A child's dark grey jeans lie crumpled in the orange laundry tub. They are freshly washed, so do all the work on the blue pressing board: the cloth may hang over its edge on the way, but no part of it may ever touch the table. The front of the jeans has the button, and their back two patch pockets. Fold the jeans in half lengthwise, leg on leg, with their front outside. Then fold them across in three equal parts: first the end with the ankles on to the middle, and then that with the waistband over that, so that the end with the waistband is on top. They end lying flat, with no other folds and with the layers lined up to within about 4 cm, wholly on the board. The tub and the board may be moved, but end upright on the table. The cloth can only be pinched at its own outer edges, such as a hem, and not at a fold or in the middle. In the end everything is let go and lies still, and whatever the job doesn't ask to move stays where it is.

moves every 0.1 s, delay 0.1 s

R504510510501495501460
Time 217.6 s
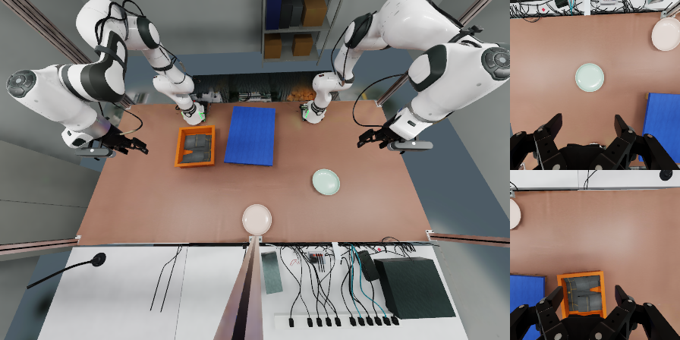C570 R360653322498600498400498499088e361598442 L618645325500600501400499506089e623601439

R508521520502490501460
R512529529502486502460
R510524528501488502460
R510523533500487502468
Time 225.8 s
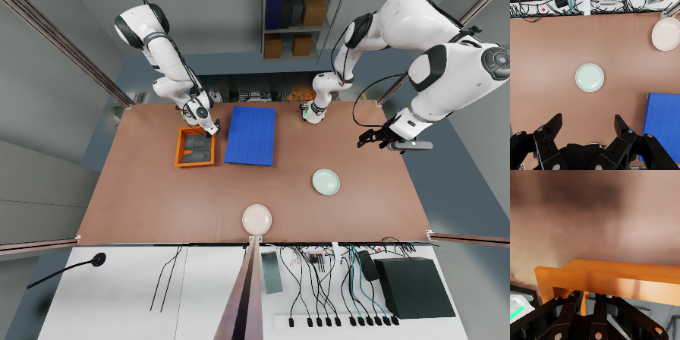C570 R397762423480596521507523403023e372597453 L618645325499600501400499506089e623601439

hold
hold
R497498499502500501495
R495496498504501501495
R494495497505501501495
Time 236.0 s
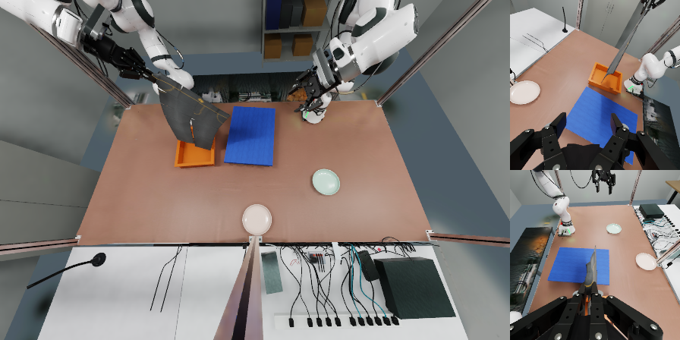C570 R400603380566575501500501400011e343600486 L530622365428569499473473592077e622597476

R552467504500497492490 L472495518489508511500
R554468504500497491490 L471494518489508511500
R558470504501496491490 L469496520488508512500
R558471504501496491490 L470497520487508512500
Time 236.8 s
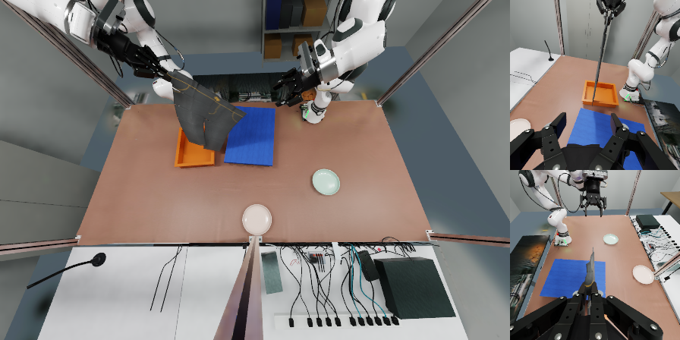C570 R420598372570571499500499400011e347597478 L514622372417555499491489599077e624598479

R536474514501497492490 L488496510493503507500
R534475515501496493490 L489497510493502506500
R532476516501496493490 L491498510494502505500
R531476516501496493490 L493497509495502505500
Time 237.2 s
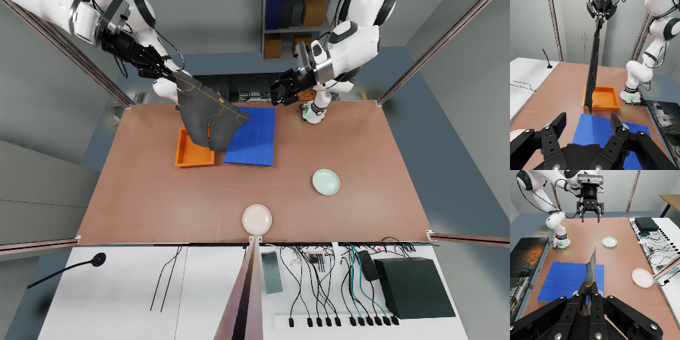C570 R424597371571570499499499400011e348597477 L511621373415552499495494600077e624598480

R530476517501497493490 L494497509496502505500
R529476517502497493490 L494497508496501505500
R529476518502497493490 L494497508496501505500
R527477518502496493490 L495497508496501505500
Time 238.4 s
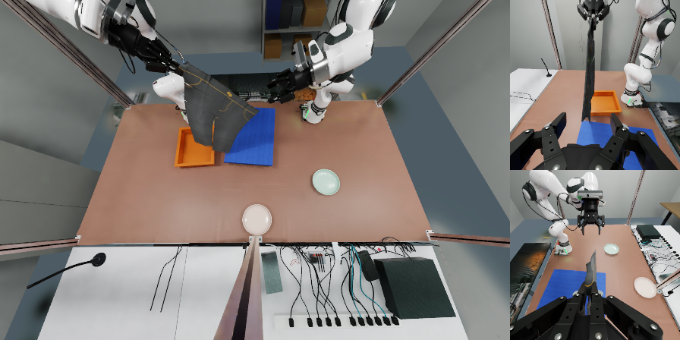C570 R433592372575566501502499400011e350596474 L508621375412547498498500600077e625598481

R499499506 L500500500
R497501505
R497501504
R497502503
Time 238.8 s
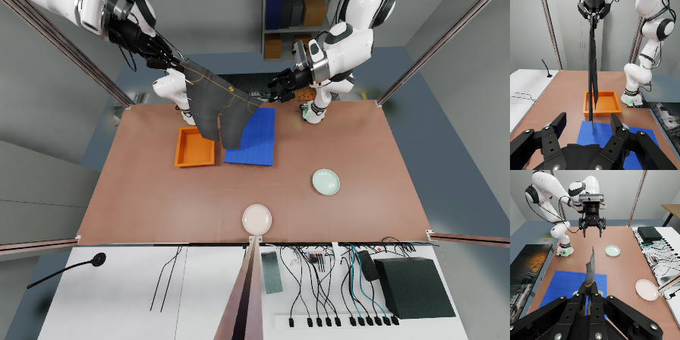C570 R434590374575566502503499400011e349596475 L508621376412547498498500600077e625598482

R497502502
R498503501
R498503500
R498503499
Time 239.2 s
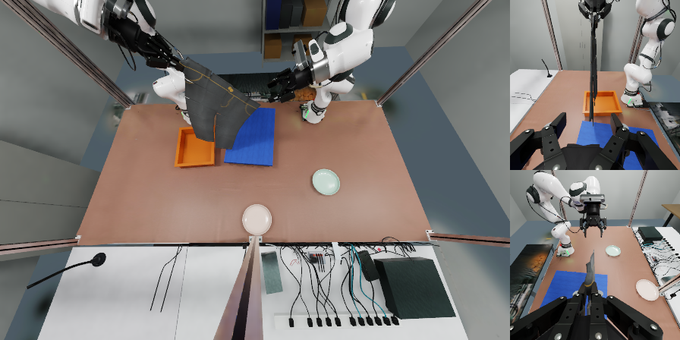C570 R434590374575566502503500400011e349597475 L508621376412547498498500600077e625598482

R498502499
hold
hold
hold
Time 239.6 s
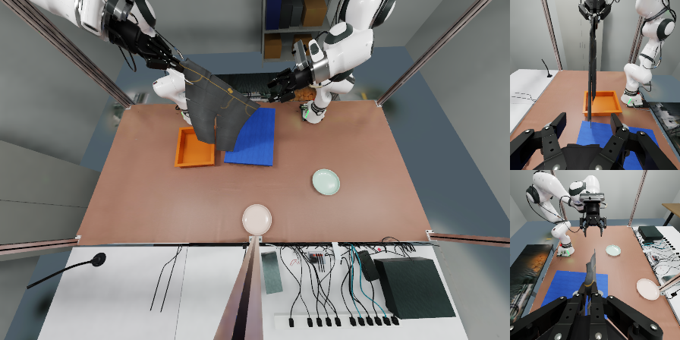C570 R434591374575566502502500400011e349597475 L508621376412547498498500600077e625598482

hold
hold
hold
hold
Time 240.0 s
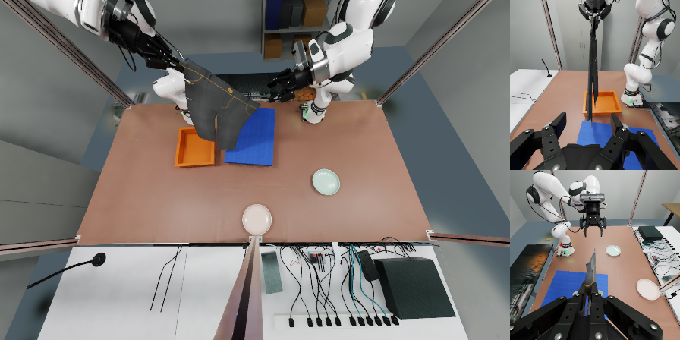C570 R434591374575566502502500400011e349597475 L508621376412547498498500600077e625598482

hold
hold
hold
hold
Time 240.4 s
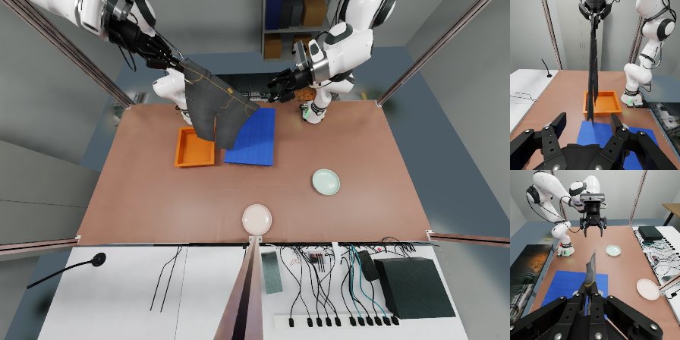C570 R433591374575566502502500400011e349597475 L508621376412547498498500600077e625598482

hold
hold
hold
hold
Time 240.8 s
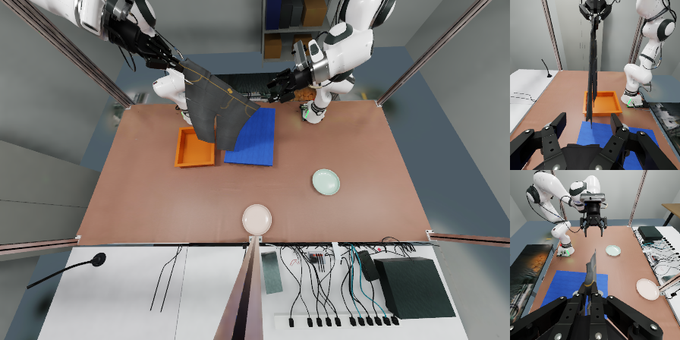C570 R433591374575566502502500400011e349597475 L507621375412547498498500600077e625598482

hold
hold
hold
hold
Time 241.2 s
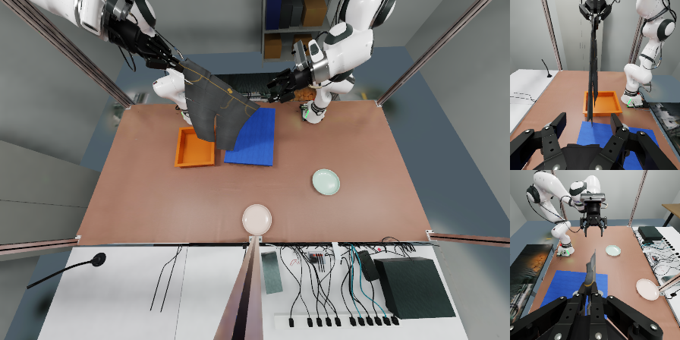C570 R433591374575566502503500400011e349597475 L507621375412547498498500600077e625598482

hold
hold
hold
hold
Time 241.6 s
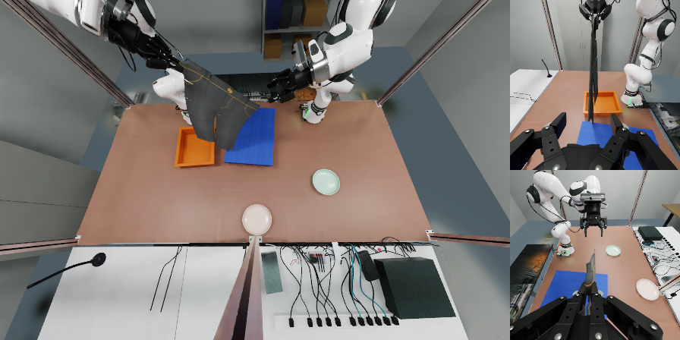C570 R433591374575566502503500400011e349597475 L507621375412547498498500600077e625598482

hold
hold
hold
hold
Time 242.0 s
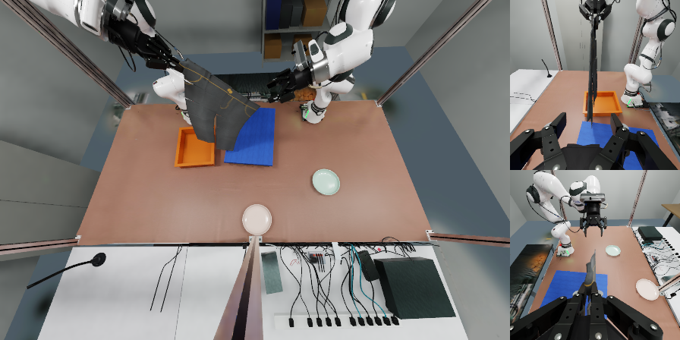C570 R433591374575566502502500400011e349597475 L507621375412547498498500600077e625598482

hold
hold
hold
hold
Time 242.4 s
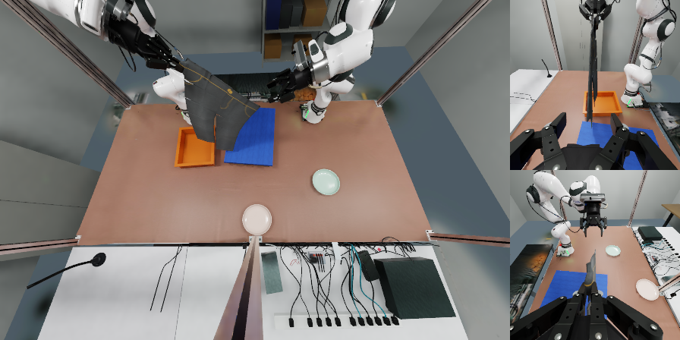C570 R434591374575566502503500400011e349597475 L507621375412547498498500600077e625598482

hold
hold
hold
hold
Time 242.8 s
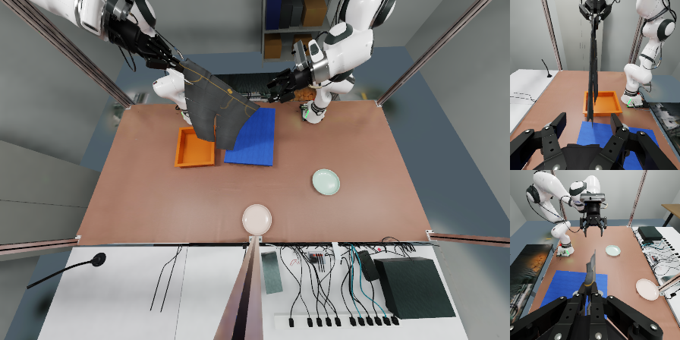C570 R433591374575566502502500400011e349597475 L507621375412547498498500600077e625598482

hold
hold
hold
hold
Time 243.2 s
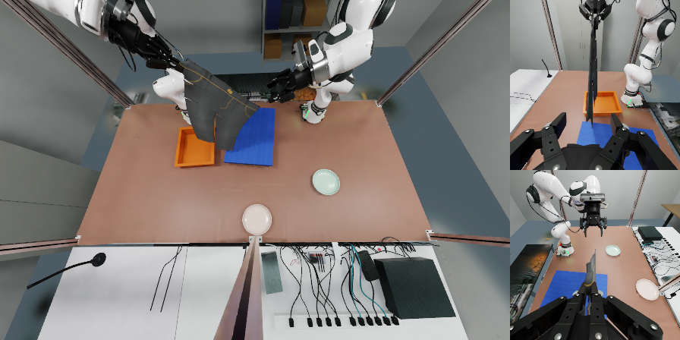C570 R433591374575566502502500400011e349597475 L507621375412547498498500600077e625598482

hold
hold
hold
hold
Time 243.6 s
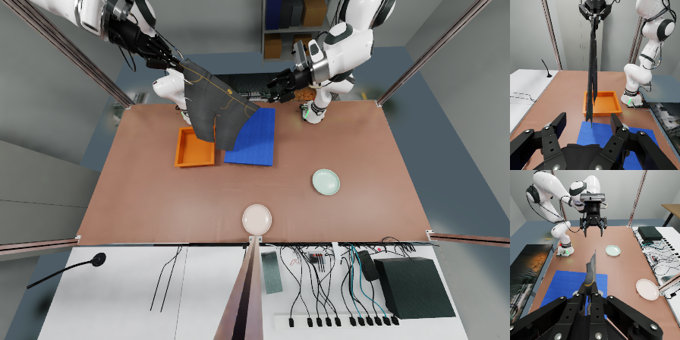C570 R434591374575566502502500400011e349597475 L507621376412547498498500600077e625598481

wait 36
L491511495500502497500
L481521490500504493500
L477525487500505492500
L469526485501504493500
L466522485501502496500
L466518485
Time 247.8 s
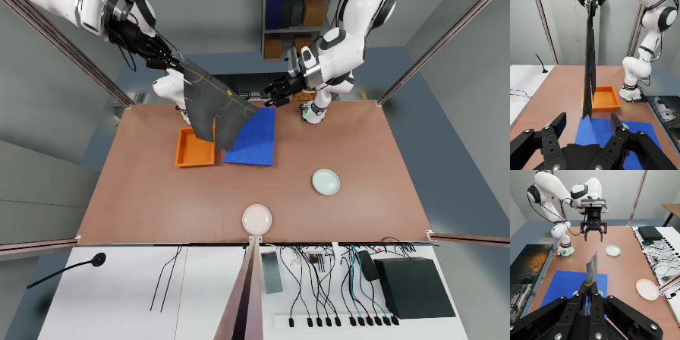C570 R434591374575566502502500400011e349597475 L503628375415552502502499600077e623598477

L473512487
L476508490
L479506492
L479505492
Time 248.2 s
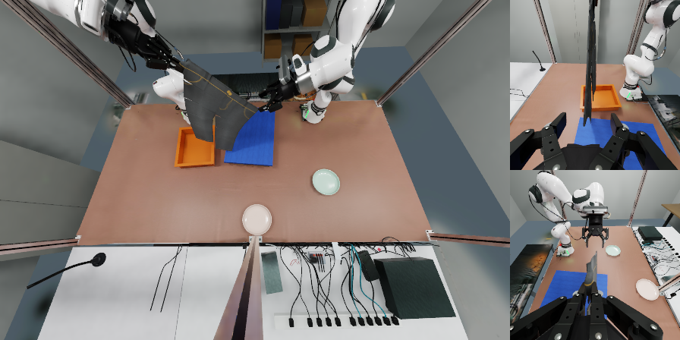C570 R434591374575566502502500400011e349597475 L498632374415553502502499600077e620597473

L479505493
L480505492
L480505492
L480505492
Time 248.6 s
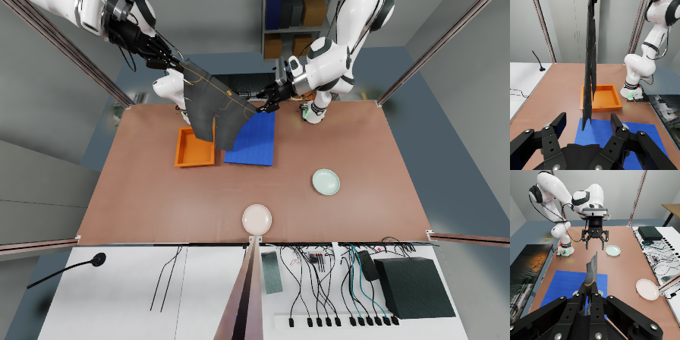C570 R434591374575566502502500400011e349597475 L495633374416554502502499600077e619597471

L481504492
L483503492499500500460
L485501492499500500460
L487500492499500500460
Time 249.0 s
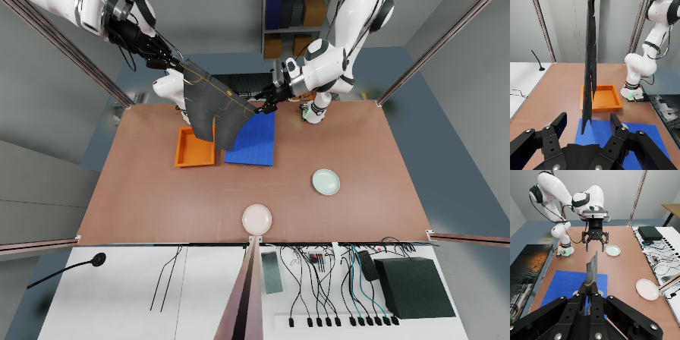C570 R434591374575566502502500400011e349597475 L493635374416554502502499600068e619597470

L488500492499500500460
L488501493499500500460
L489501493500500500465
L490502493500500500481
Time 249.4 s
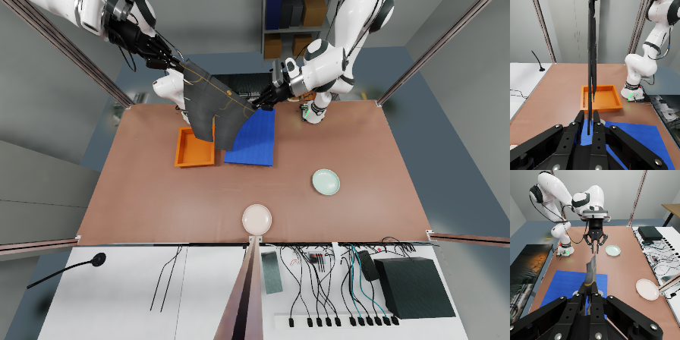C570 R434591374575566502502500400011e349597475 L492634373415553502502500600012e618597469

L493501495500500500488
L496500497500500500488
L499499499500500500488
hold
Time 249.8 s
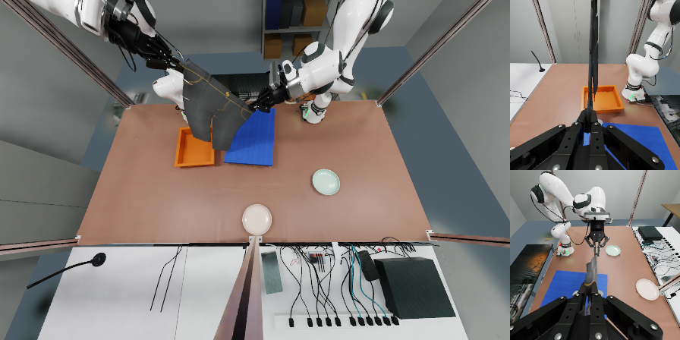C570 R434591374575566502502500400011e349597475 L490635371415553502503500600012e617597467

L502499502
L502500502
L502500502
L502500502
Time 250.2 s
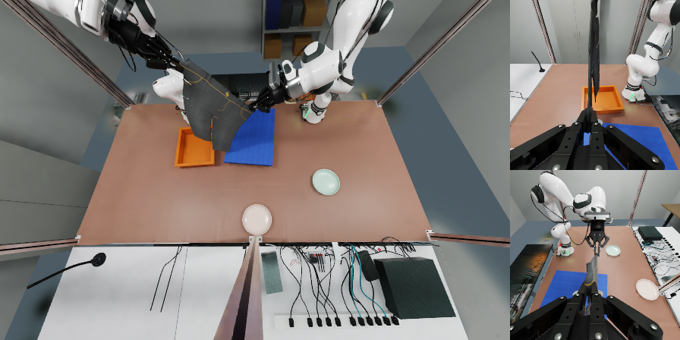C570 R434591374575566502502500400011e349597475 L490635371415553502503500600012e617597466

L502500502
L502500502
L502500502
L502500502
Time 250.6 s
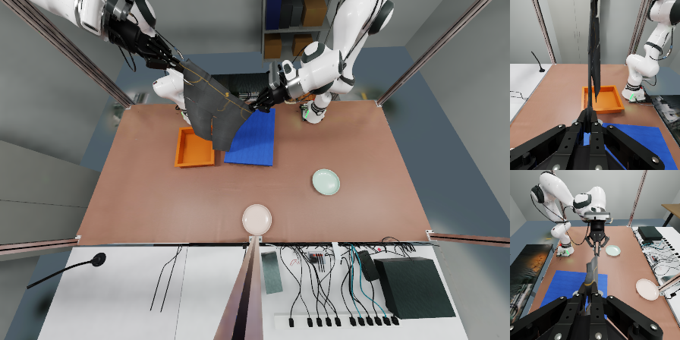C570 R434591374575566502502500400011e349597475 L490635371415553502503500600012e617597466

L502500502
L502500502
L502500502
L502501502
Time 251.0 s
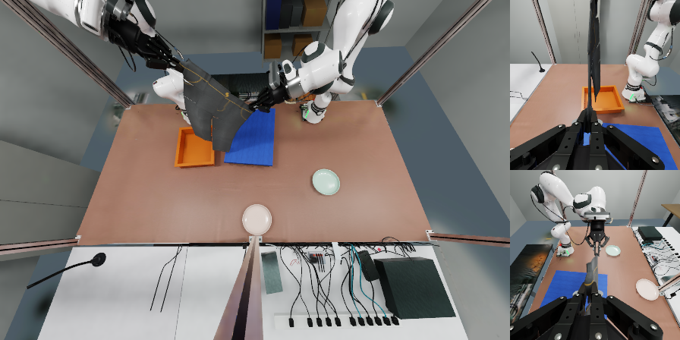C570 R434591374575566502502500400011e349597475 L490634371415553502503500600012e617597467

L502501502
L502502501
hold
hold
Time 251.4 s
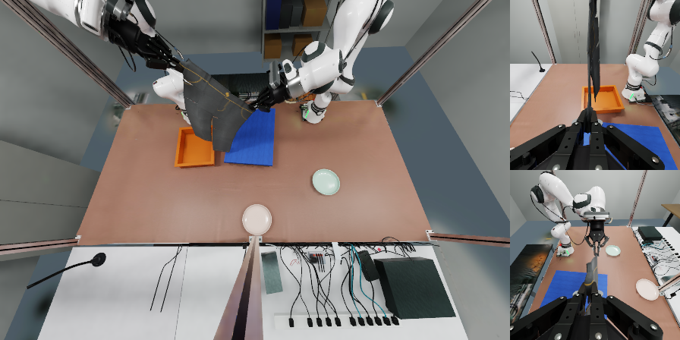C570 R434591374575566502502500400011e349597475 L490635372415553502503500600012e618597467

hold
hold
hold
hold
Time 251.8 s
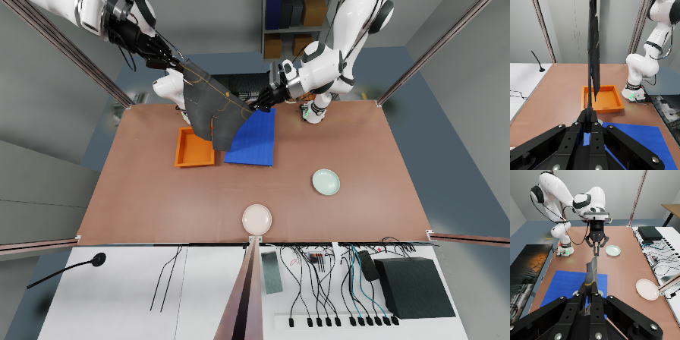C570 R434591374575566502502500400011e349597475 L490635372416554502502500600012e618597467

hold
hold
hold
hold
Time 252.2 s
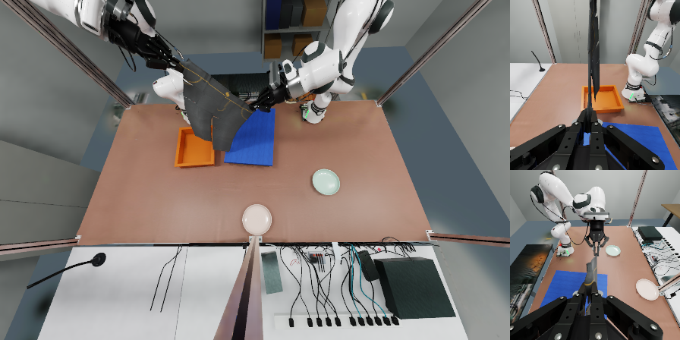C570 R434591374575566502502500400011e349597475 L490635372416554502502500600012e618597467

hold
hold
hold
hold
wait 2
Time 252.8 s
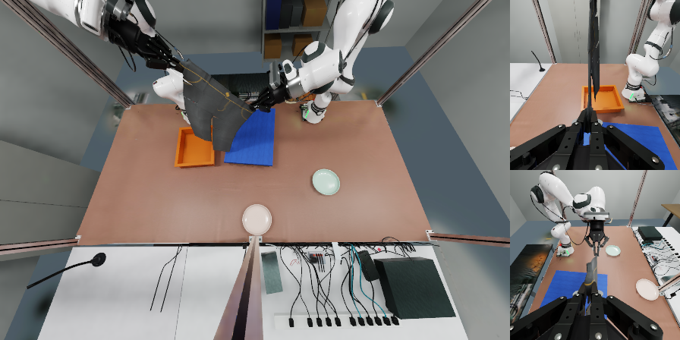C570 R434591374575566502502500400011e349597475 L491635372416554502502500600012e618597467

hold
hold
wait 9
R509503502500500496490 L513493503500500495490
R518506505500500492490 L527488505500499491490
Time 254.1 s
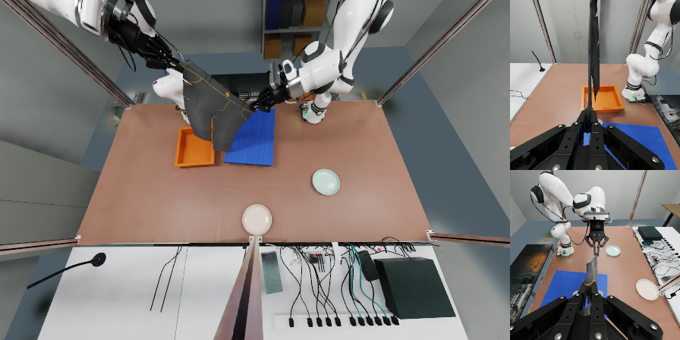C570 R434591374575566502502500400011e349597475 L491635372416554502502500600012e618597468

R524509507501500488490 L537484507500499487490
R528514510501500486490 L544480508499499485490
R527516514500499484490 L546479509499500484490
R525516518500499484490 L543481508499500485490
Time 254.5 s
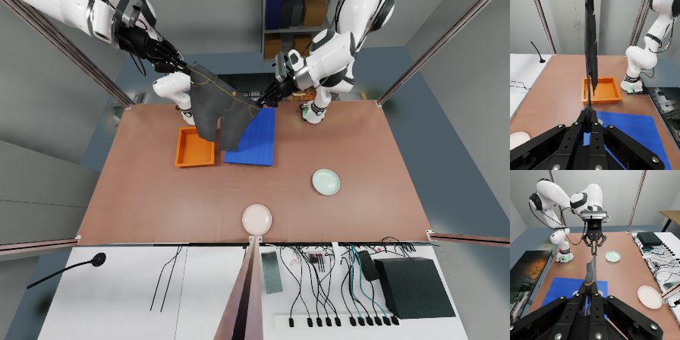C570 R442593373581558502502500400011e349597477 L502629374424565502502499600012e620597472

R525516521500500484490 L542482507500500485490
R525517522500500484490 L542482506500499485490
R525517522500500485490 L540483505500499485490
R526520521500500484490 L540481505499500484490
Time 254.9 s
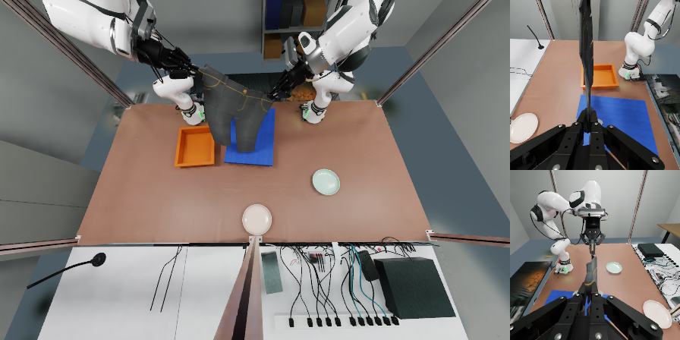C570 R450597374588548502502500400011e348598480 L514624377433574502501499600012e621597476

R527522520500500484490 L541480505499500484490
R526523519500500485490 L539479505499500485490
R528526519500500484490 L540478504499499484490
R530527519500500484490 L541478504499499483490
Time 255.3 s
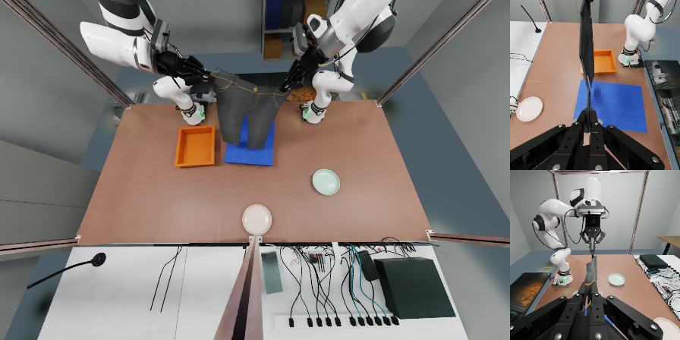C570 R460603377594534503503500400011e346598482 L528617380446584501501499600012e621598477

R529526519500500485490 L538479504500499484490
R529528519501501485490 L535479503500500484490
R531528517501501486490 L533479501500500485490
R530528515501501487490 L530481498500500485490
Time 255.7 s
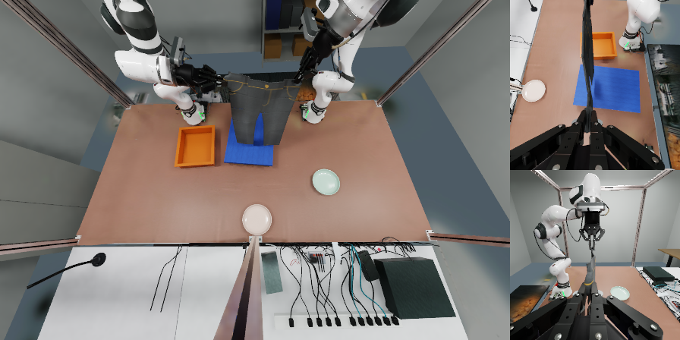C570 R471610381598519503503500400011e345598481 L540611384461592500499499600012e621597476

R533530512501501487490 L527482496500500486490
R535530510501501487490 L526484495501501485490
R535531508501501488490 L523485495501501486490
R537532508501501489490 L522486495501501486490
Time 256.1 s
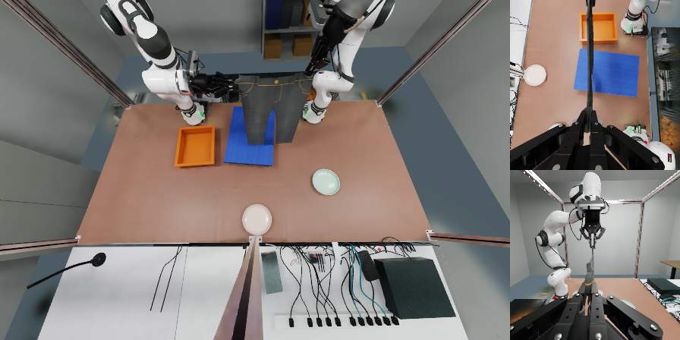C570 R481617384600505503503499400011e347597477 L551605387475597500498499600012e620597473

R538531507501501489490 L521487495500501486490
R536530507501501490490 L520488495500501487490
R537529508501501490490 L520489496499501487490
R538527510500500489490 L520490496498501486490
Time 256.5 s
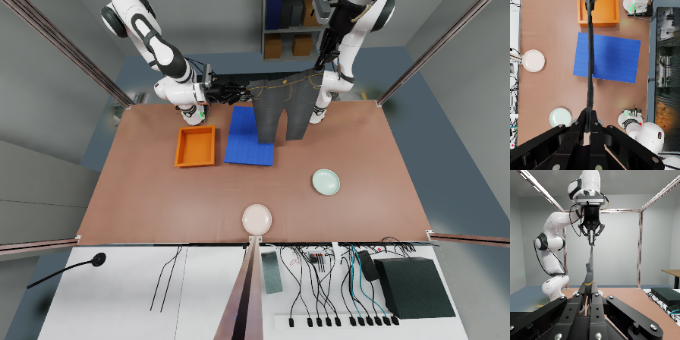C570 R493625385600494502502500400011e353596470 L559602389489599500498500600012e618597468

R537525510500500489490 L519491496498501487490
R539524509500500489490 L518492497498502487490
R541524507501501489490 L519494497498503487490
R541522506501501489490 L519495496498503487490
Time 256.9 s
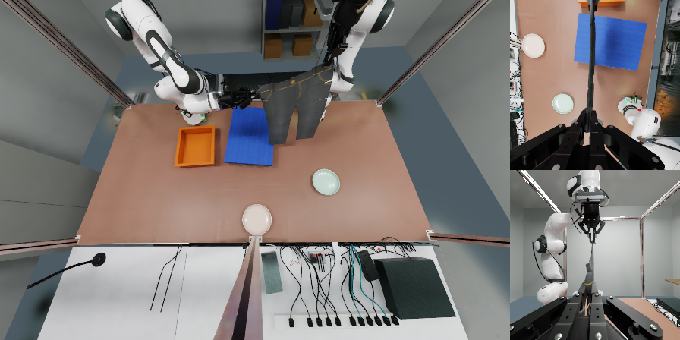C570 R504632387598482503503499400011e362595462 L566599390502600498496502600012e617597466

R543522506501500489490 L519496497498504487490
R545522506500500489490 L520497497498505486490
R543521506500501489490 L519497497498506486490
R531516504500501493533 L512498496499506490490
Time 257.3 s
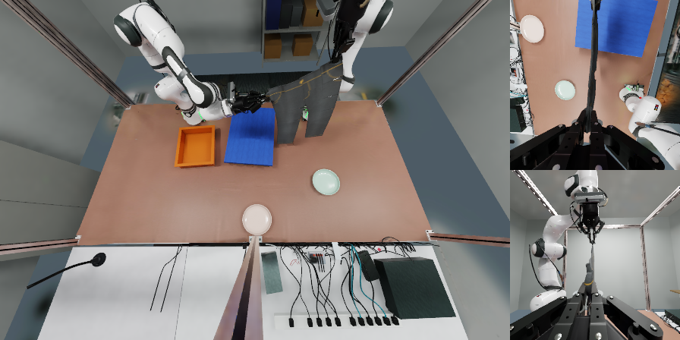C570 R515637389596472503503500400011e371596455 L573598392514599496496505600012e616597466

R519511503500501497533 L504499495500505494490
R508503502500501499533 L500500494500505497490
R501498503500501499522 L499501493500505498490
R498497505500501499509 L498501492500505498490
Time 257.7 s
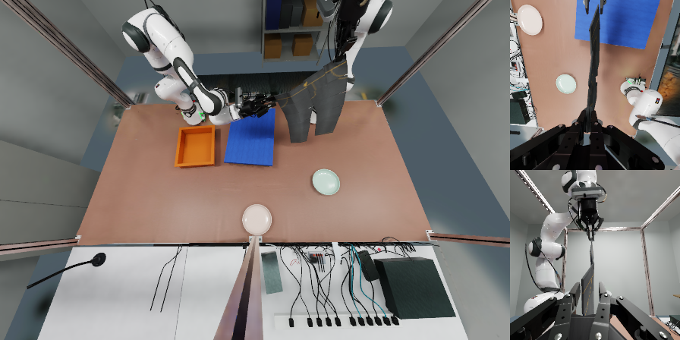C570 R521640389595468503503499400044e378599449 L575597392519598495497506600012e616597466

R498499506 L498501492500505498490
R498500506 L497501493500504499490
R497501506 L496501494
R496502504 L497500495
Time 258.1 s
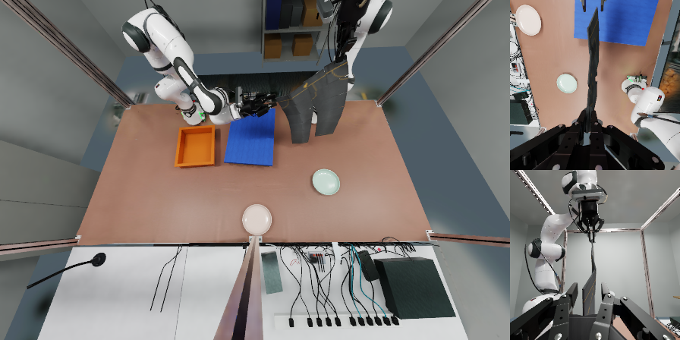C570 R522640389594467503503500400044e378599450 L575598391521598495500506600012e616597466

R495502502 L498499497
R495500501 L499498498
R496499501
R485503501
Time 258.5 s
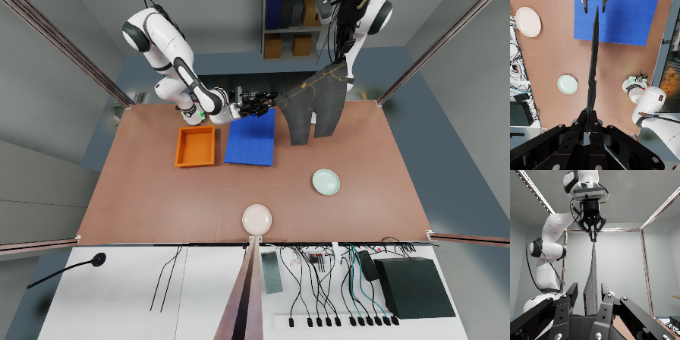C570 R521640390594467502502500400044e377598450 L575598390520598494501506600012e615597465

R473508500
R467508500500500502533
R464505501500500504533
R473493503499499512533
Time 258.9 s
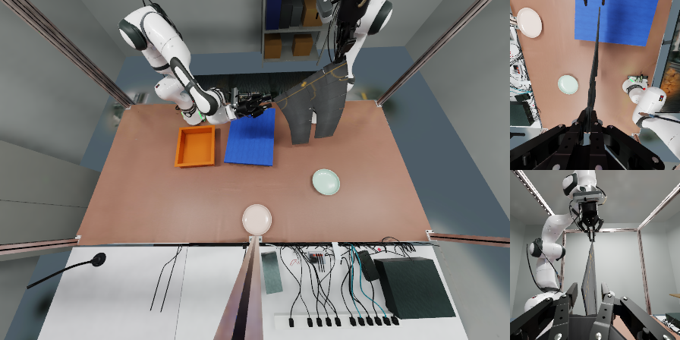C570 R514642388595468500500501400058e373597453 L575597390520598494501506600012e615597465

R481483505499497519519
R489473505499497525506
R493465503499498527500
R498464501499499527500
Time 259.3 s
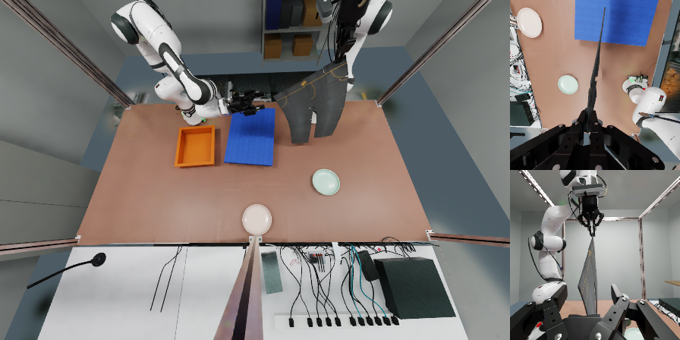C570 R508637390599487501501500400078e364595461 L575597390520598494501506600012e615597465

R502468499499499526500
R505480496499499519500
R508487493499500518500
R509493491500500519500
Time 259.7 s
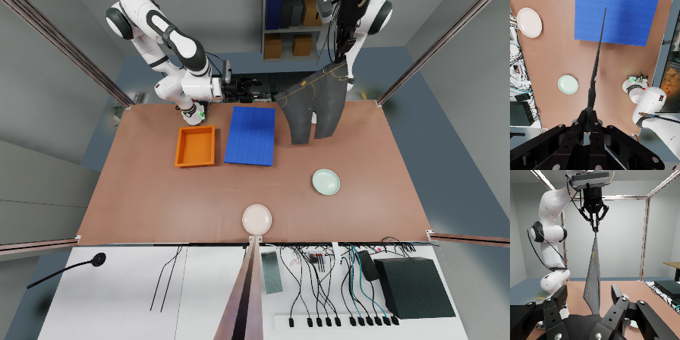C570 R507628392600507502502500400078e358595467 L575597390520598494501506600012e615597465

R509493491500500519500
R511490491500501518500
R511490490499501518500
R511492489499501518500
